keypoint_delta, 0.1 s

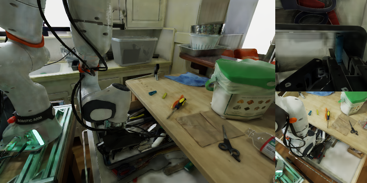R -115 538 410, -17 98 -8, -88 -19 -43, 21. Camera 379, 1 45 89, 100 -2 0

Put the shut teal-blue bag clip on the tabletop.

R503515501496499499504501502
